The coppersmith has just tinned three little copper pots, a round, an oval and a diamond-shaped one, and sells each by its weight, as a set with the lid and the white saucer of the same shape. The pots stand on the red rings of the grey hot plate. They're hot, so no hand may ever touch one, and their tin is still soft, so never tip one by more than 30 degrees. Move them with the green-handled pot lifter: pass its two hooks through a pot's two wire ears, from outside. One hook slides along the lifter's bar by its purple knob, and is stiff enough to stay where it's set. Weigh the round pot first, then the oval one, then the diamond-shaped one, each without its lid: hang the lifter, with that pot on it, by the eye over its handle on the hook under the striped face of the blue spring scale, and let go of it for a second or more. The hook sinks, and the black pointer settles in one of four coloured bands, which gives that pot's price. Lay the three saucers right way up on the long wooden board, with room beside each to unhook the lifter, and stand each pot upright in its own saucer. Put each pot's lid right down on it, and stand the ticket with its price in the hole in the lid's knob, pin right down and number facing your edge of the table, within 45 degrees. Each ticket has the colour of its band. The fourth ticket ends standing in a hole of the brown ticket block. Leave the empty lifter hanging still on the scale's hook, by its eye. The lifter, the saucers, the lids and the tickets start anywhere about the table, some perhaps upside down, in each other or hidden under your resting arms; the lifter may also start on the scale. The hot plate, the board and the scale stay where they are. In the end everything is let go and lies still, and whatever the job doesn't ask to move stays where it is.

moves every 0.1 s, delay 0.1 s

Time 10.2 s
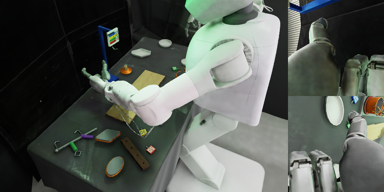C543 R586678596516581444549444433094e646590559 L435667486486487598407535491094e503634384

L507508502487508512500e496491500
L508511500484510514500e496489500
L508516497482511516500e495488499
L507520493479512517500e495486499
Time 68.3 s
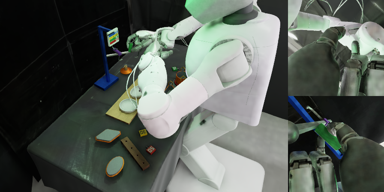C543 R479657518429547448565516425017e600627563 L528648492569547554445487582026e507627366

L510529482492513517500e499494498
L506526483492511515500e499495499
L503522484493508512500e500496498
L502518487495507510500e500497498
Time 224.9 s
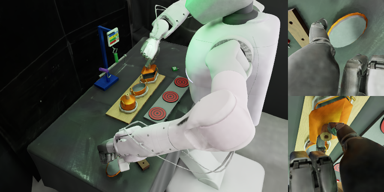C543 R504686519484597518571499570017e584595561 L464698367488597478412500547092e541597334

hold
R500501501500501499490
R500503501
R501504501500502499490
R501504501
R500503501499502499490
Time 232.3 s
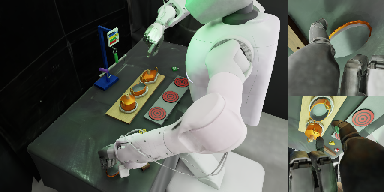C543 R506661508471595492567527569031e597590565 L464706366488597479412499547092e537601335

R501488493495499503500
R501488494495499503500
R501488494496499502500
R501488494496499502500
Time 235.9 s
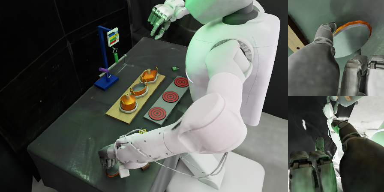C543 R509622486449566445545575549031e605590566 L464706366488597479412499547060e538600335

L500488501
L499487501
L499489505502500499490
L500489509504500498490
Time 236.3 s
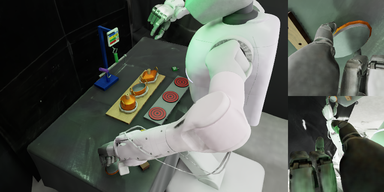C543 R509622486449566445545575549031e605590566 L464702367488597479412499548060e539599335

L500489509504500497490
L499490509504501497490
L499490510504501498490
L500491509504500498490
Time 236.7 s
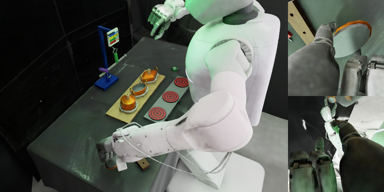C543 R509622486449566445545575549031e605590566 L463697371491598485412500548060e540598334

L500491509504500498490
L499490510504500498490
L499491510504500498490
L500492510504500498490
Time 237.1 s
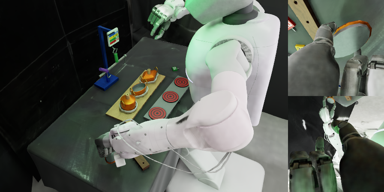C543 R509622486449566445545575549031e605590566 L463694375494599490412500548060e541598334

L500492509504500498490
L499493508503501498490
L500494507503501498490
L500494507503500499490
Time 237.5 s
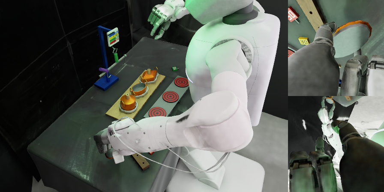C543 R509622486449566445545575549031e605590566 L463691378497600495413500549060e541598334

L500495505502500499490
L500496504502500499490
L500496504502500499490
L499496505502500499490
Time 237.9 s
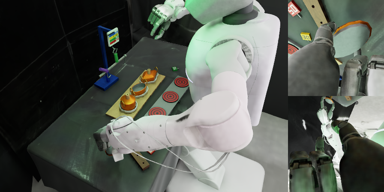C543 R509622486449566445545575549031e605590566 L463689380499600498413500549060e541598334

L499496504
L500496504502500499490
L500497504
L500497503501500499490
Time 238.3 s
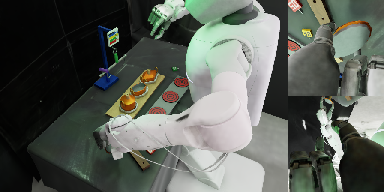C543 R509622486449566445545575549031e605590566 L463688382500600501413500549060e541598334

L500497503
L500497503502500499490
L500497504
L500497504
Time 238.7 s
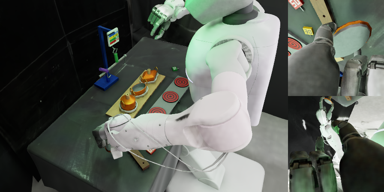C543 R509622486449566445545575549031e605590566 L463687383501600502413500549060e541598334

L500498503501500499490
L500498503502500499490
L500497503
L499497503
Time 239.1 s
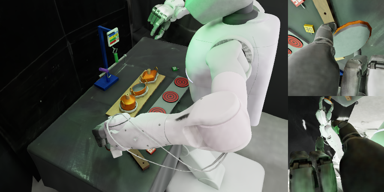C543 R509622486449566445545575549031e605590566 L463686384502600504413500549060e541598334

L500497503501500499490
L500498503
hold
Re499495499
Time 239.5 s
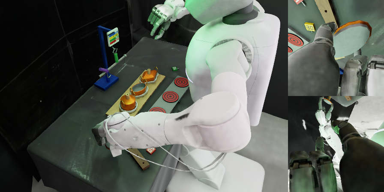C543 R509622486449566445545575549031e605590566 L463685385503600505413501549060e541598334

Re499495499
hold
hold
hold
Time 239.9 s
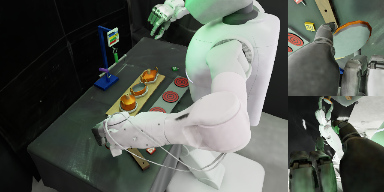C543 R509622486449566445545575548031e605589566 L463685385503600505413500549060e541598334

hold
hold
hold
hold
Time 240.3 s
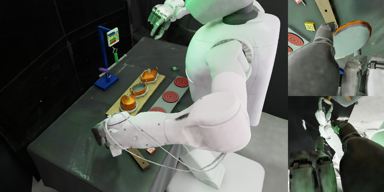C543 R509622486449566445545575549031e605589566 L463685385503600505413501549060e540598334

L501501507502501500490e498501501
L505502527506504498490e491504503
L512504553511506494490e483510506
L522505576516508490490e476518510
L533503594521509487490e473526513
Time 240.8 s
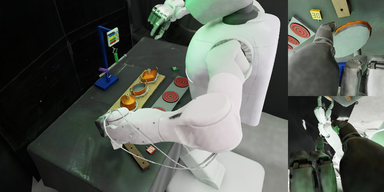C543 R509622486449566445545575549031e605588566 L467686402510598517416499554060e535602336

L545496605526509483490e473534516
L555486607530508480490e477542518
L564476602532506476490e486551519
L563462591534503472490e496556520
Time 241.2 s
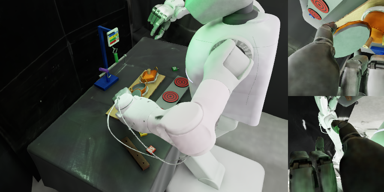C543 R509622486449566445545575549031e605588566 L488682446539577551423498564060e526617343

L554449576535500470490e506558520
L541441557534497469490e518557520
L525439538533494469490e528553518
L509443520530491471490e535547516
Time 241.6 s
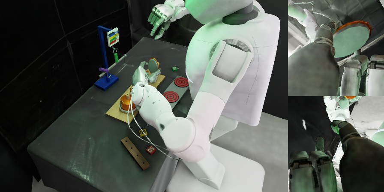C543 R509622486449566445545575549031e605588566 L509659476561518578421501561060e530641352

L496451504526490473490e539539514
L488463493522490476490e539530512
L485474488518490481490e534522510
L486483487513492486490e526514507
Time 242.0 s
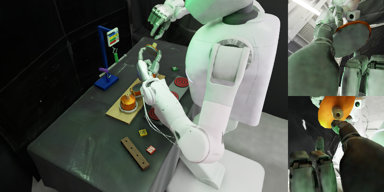C543 R509622486449566445545575549031e605588566 L507640477545466583415512551060e545657357

L492492491507496492490e516507504
L498497497502498497490e506503501
hold
hold
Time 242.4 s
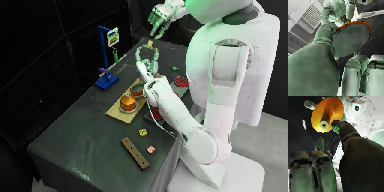C543 R509622486449566445545575549031e605588566 L504636474536454581414517547060e551660359

hold
hold
R498501498501499500500
R496503496
R496504493501498501507
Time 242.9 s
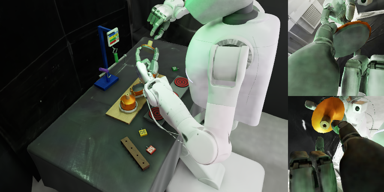C543 R509622485449566445544575549031e603588566 L504636474536454581413517547060e551660359

R495505492501498501507
R495506492
R495507493
R496507493
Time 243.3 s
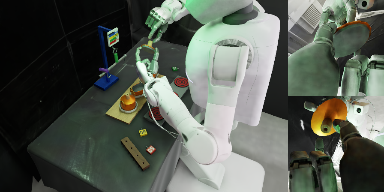C543 R506624482450566445543575551036e599588565 L504636474536454581413517547060e551660359

R497507493
R497506495
R497505496
R499503498501499500462
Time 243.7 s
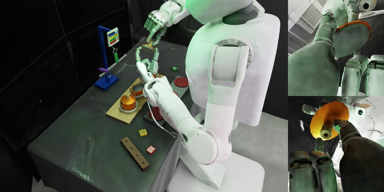C543 R505627480450566445543575551036e596588564 L504636474536454581413517547060e552660359

R500501499501499500462 Le503503503
R500500500500500500486 Le503503503
R500501500500500500486
R500501500500500500486
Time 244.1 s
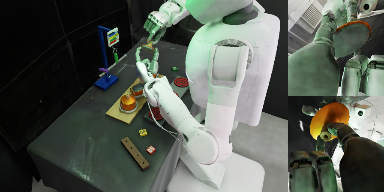C543 R505627479450567445543575551017e595588564 L504636474535454582413517547060e552661359

L500500500500501500533
L500500500500501500533
L500500500500500500525
L499500500500500500505
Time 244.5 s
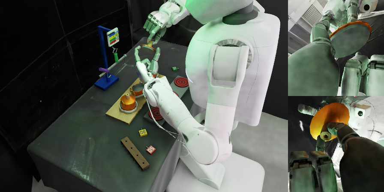C543 R505627479450567445543575551017e595588564 L504636474536454581414517548086e552661359

hold
hold
hold
R502497503
R503494506
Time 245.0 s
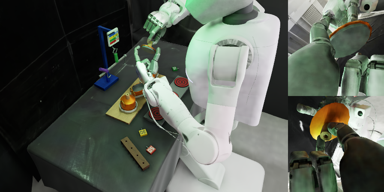C543 R505627480450567445543575551017e595588564 L504636474536454581414517548088e552661359

R503494507
R501496504
R501497503
R502496504
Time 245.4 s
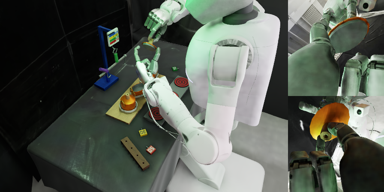C543 R506625482450567445543575551017e598588565 L504636474536454581414517548088e552661359

R502495505
R502496504
R502497504
R502497504
